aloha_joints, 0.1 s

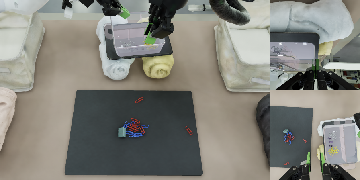R joints 14 4 18 -107 16 119 -68, 496 -41 219, -2 34 -94, 100 7 0, 24. L joints -14 30 -8 -87 -43 129 -94, 670 28 136, 5 -63 -77, 99 12 -4, 3. Camera 1 0 701, 57 -1 -82, 0 -100 1
[-0.250, 0.526, -0.142, -1.527, -0.758, 2.243, -1.635, 0.03, 0.237, 0.074, 0.308, -1.865, 0.286, 2.069, -1.178, 0.28]

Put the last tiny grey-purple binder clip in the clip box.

[-0.250, 0.526, -0.142, -1.527, -0.758, 2.243, -1.635, 0.00, 0.234, 0.068, 0.308, -1.875, 0.290, 2.072, -1.182, 0.28]
